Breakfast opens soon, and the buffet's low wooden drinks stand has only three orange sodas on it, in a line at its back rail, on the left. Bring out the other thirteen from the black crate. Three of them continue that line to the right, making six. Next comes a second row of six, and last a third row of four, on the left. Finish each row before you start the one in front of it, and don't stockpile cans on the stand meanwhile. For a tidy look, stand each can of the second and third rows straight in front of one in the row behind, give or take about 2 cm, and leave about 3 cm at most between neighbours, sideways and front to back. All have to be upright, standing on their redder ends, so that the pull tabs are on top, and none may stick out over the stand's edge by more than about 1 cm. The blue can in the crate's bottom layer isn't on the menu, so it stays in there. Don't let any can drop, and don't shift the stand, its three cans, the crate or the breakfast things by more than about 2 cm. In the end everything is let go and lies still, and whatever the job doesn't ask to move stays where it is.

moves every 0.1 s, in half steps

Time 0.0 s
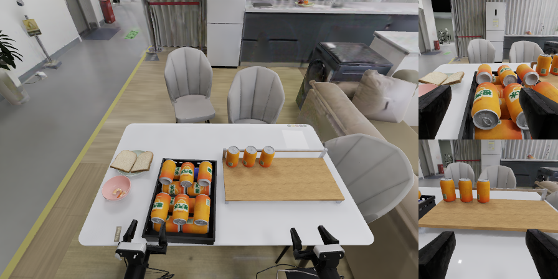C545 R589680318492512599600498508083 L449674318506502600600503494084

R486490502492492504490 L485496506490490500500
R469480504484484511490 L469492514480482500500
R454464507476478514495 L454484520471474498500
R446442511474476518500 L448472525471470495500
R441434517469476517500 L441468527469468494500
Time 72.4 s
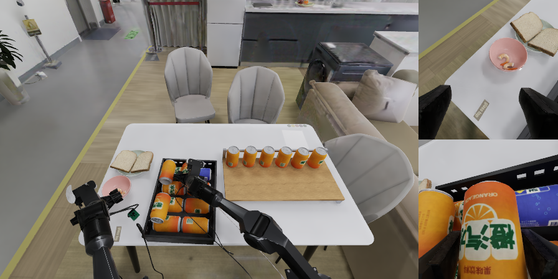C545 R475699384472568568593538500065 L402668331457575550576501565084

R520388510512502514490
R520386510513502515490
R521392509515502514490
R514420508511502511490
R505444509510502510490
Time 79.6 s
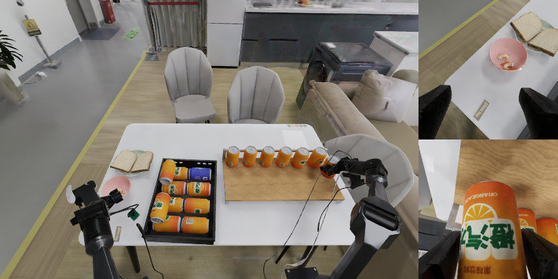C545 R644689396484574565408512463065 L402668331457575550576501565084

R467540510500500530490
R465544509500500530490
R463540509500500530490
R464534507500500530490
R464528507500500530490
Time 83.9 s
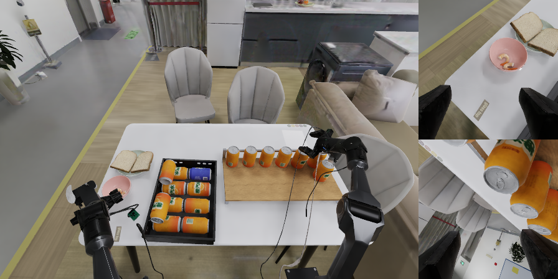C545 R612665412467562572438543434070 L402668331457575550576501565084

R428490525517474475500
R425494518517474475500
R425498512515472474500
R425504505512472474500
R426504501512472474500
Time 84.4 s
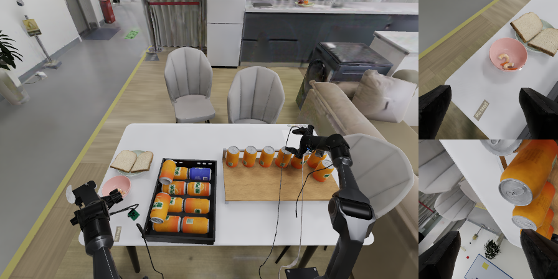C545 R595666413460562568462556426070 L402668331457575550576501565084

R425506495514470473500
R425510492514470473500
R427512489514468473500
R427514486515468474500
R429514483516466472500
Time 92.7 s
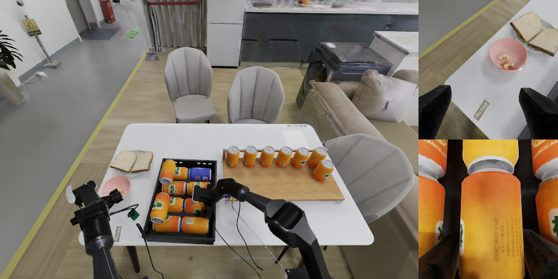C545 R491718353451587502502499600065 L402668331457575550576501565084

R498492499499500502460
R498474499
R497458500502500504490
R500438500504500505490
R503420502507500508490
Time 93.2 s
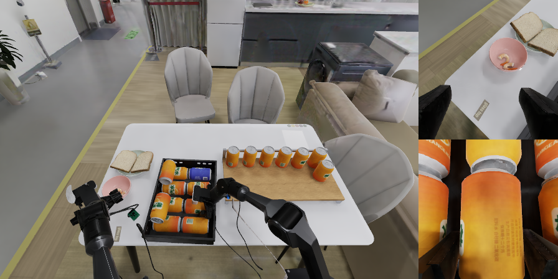C545 R491717352451587500502501600065 L402668331457575550576501565084

R505402504508502509490
R505392506510502510490
R507394508510502510490
R508398509511502511490
R507422511510502510490
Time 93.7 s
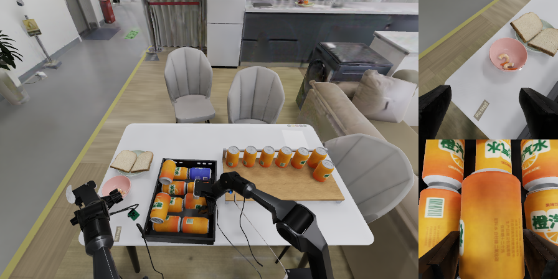C545 R492703352449586502502499600065 L402668331457575550576501565084

R504444511508504506490
R501460511506504505490
R500466510506502505490
R497464510507502508490
R497464510507502508490
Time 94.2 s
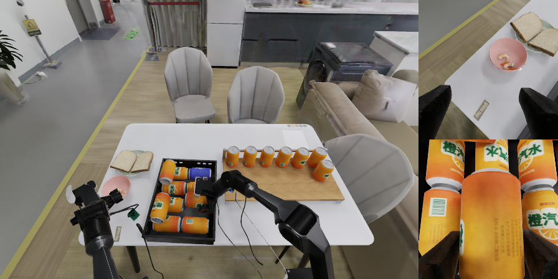C545 R493700352448586503502498600065 L402668331457575550576501565084

R497468510505502506490
R498476509504502505490
R498488506
hold
hold
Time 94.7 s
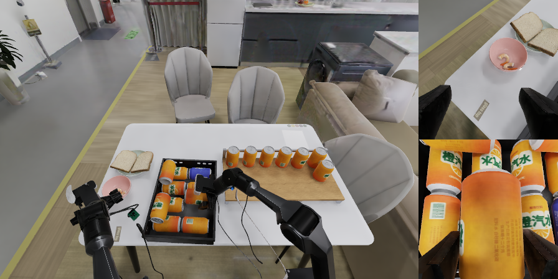C545 R493697353446584506503496600065 L402668331457575550576501565084

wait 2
R521494509509500495490
R542488517516500489490
R566482526523500483490
R580482534527500478490
R585486538528500476490
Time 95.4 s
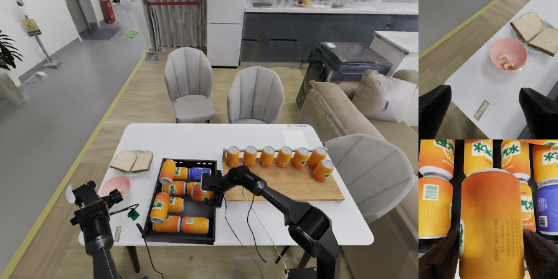C545 R502692357453587515502485599065 L402668331457575550576501565084

R586490539528500474490
R587494537529500472490
R587496537528500471490
R589500539528500471490
R589502541527498468490
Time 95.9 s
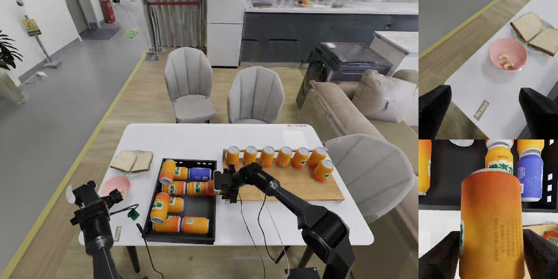C545 R519688362467590528498469595065 L402668331457575550576501565084

R591506543527498468490
R593506544527498465490
R594510545525498464490
R593510547525496461490
R593514547525496461490
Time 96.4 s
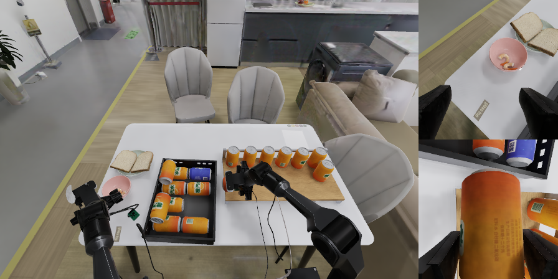C545 R536688368485591540491459591065 L402668331457575550576501565084

R594516545523494460490
R594516545522494459490
R594516545519492456490
R595514544518492453490
R597512542518490453490
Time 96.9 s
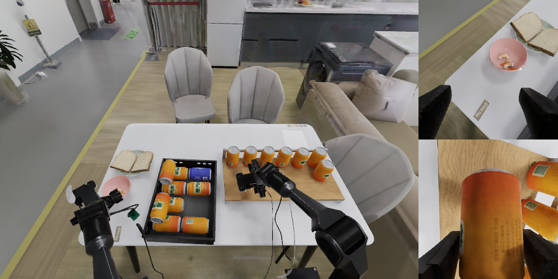C545 R554689374504588548480454586065 L402668331457575550576501565084

R598508540517490452490
R599504542517490452490
R599500539516488449490
R600498537513486447490
R600496534512486446490
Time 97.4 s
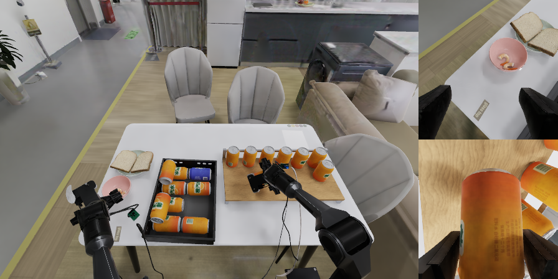C545 R571688379522581555466454582065 L402668331457575550576501565084

R600492534510486445490
R602492531510484442490
R602490531507484439490
R605492528503482437490
R604492525500482434490
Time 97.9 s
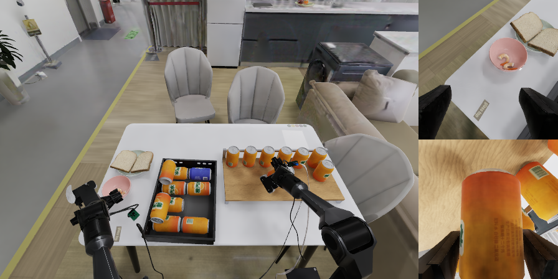C545 R589686383539570560451461578065 L402668331457575550576501565084

R604494525497480432490
R604494525494480429490
R602498528491480430490
R602502531488480430490
R593508534486480436490
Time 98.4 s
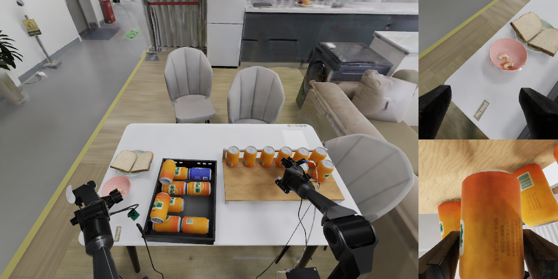C545 R607685388551557564434478572065 L402668331457575550576501565084

R583508534487484445490
R566506529488486453490
R553508526491490460490
R546506526491492465490
R542504525493494467490
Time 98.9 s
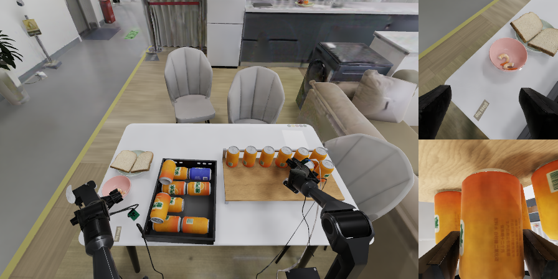C545 R615688392554553565428489569065 L402668331457575550576501565084

R538502522495494468490
R533496516495494471490
R529498512496496472490
R527500511498498473490
R527504511498498473490
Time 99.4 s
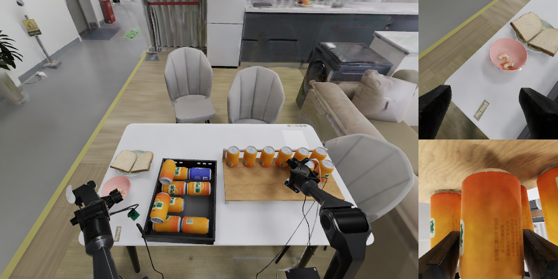C545 R617691394554553566427491567065 L402668331457575550576501565084

R525506510497498475490
R525500507495498474490
R525496504495498474490
R525492504498498473490
R525488504498498473490
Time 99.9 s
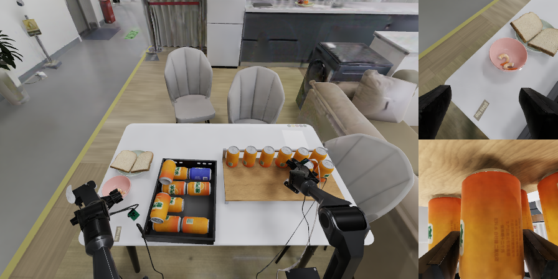C545 R618693395554553566427490567065 L402668331457575550576501565084

R526490502498498473490
R524492501495498474490
R523490500496500476490
R520488498498500480490
R516488499499500484490
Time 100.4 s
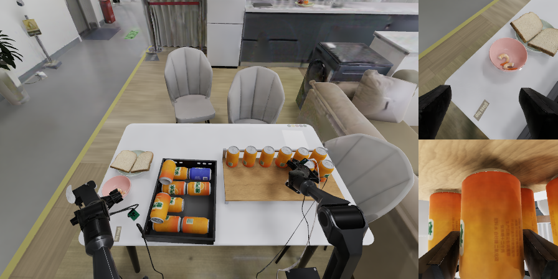C545 R620693395557549566425497567065 L402668331457575550576501565084

R510490500499500489490
R504496501
R501498498
hold
hold
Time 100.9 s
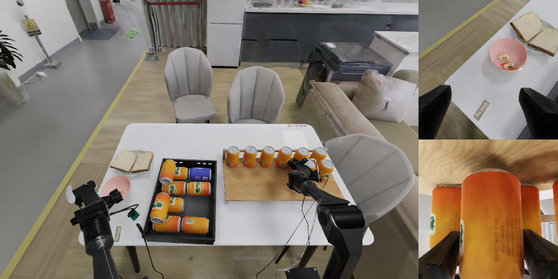C545 R621692395559548565425501567065 L402668331457575550576501565084

hold
R502502501
R504504501
R506510502
R506516502
R504518501
R503518500
R501514498500500503519
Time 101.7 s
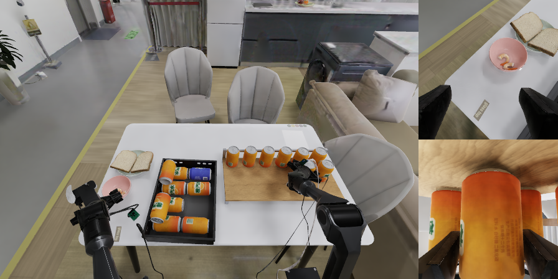C545 R621694396559547566425501567066 L402668331457575550576501565084

R501510498502500501519
R502506497502500501515
R502512497
R502516494
R501518493
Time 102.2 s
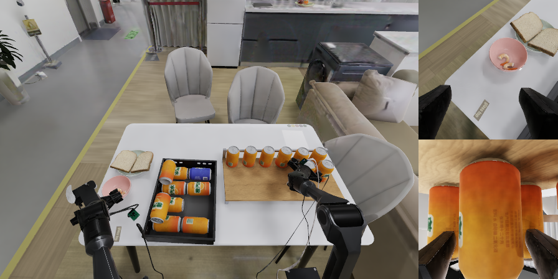C545 R622693396559545567425500566082 L402668331457575550576501565084

R499518494
R482506478
R465492463
R449490448498504509500
R443492440501506516500
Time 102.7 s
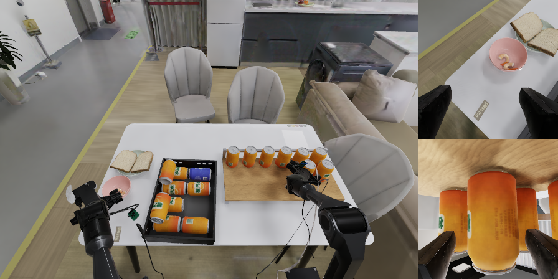C545 R617691390559547566426498567082 L402668331457575550576501565084

R441506436499512524500
R442518435500518533500
R439526435498522539500
R435530437497522543500
R429532445497522546500
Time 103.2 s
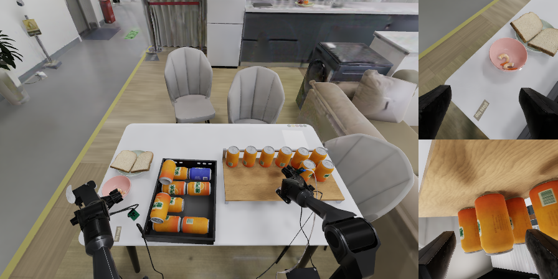C545 R606692377555559559439481577082 L402668331457575550576501565084

R424536451496520548500
R414534461496518548496
R408532469496516548500
R401524481496514548500
R398516492499512547500
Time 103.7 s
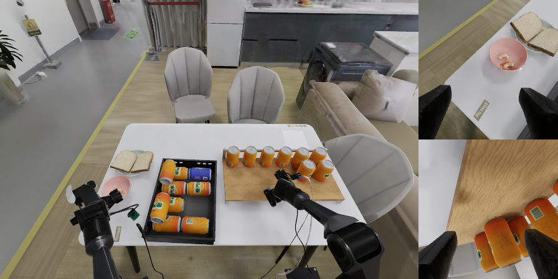C545 R591695369544575550460467585079 L402668331457575550576501565084

R393510498500510546500
R393506501500506546500
R391500504501506544500
R390496505501504544500
R390490505503502542500
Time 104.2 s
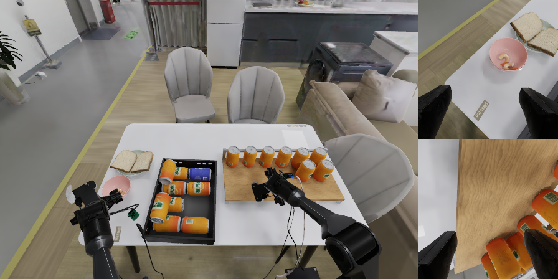C545 R574693367527584546476459588079 L402668331457575550576501565084

R390488505503500542500
R388484504503500542500
R388482504503500542500
R386480503501498544500
R385480502501498544500
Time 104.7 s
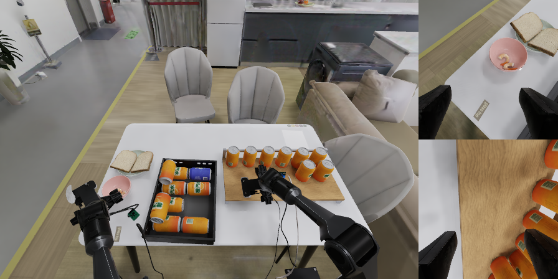C545 R558688365510589544489457590079 L402668331457575550576501565084

R383484498498498544500
R380486495497496543500
R378492491494496544500
R377498488491496541500
R378502484489498540500
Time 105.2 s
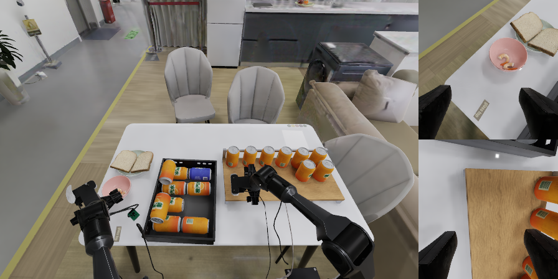C545 R541685361492592538497462592079 L402668331457575550576501565084

R379506482487498540500
R379510480485498539500
R379512477483498538500
R380516472482498537500
R382518469482500537500
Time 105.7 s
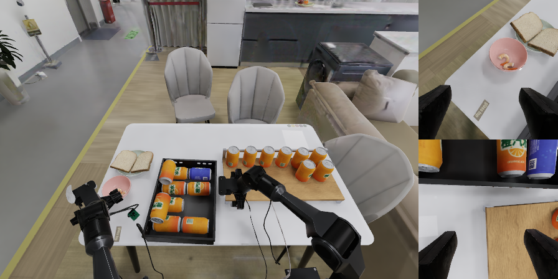C545 R525688354478594525501475597079 L402668331457575550576501565084

R385520466479500534500
R386522465477502533500
R388524461475502532500
R391526458475502532500
R399526457475504529500
